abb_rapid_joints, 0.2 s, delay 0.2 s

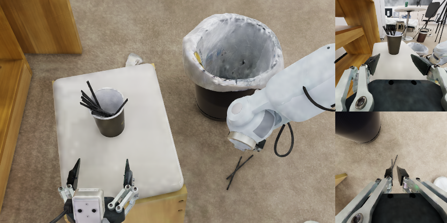R joints 9 40 -88 97 166 39 49, 364 -335 141, 9 -29 -95, -93 -38 3, 14. L joints 77 -51 -19 -133 -30 23 8, 421 50 487, 75 -62 -23, -64 -77 0, 84. Camera 130 149 1138, 39 -33 -86, -64 -77 0
T_ROB_R: MoveAbsJ [9.2,39.8,-88.5,97.0,166.2,38.8,49.1], vmax, fine, tool0;
T_ROB_R: g_MoveTo 13.5;
T_ROB_L: MoveAbsJ [76.7,-50.7,-19.3,-133.4,-30.2,22.6,8.3], vmax, fine, tool0;
T_ROB_L: g_MoveTo 83.6;

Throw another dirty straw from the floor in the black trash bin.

T_ROB_R: MoveAbsJ [-14.8,43.0,-63.9,80.3,166.6,40.3,45.9], vmax, fine, tool0;
T_ROB_R: g_MoveTo 13.7;
T_ROB_L: g_MoveTo 85.1;
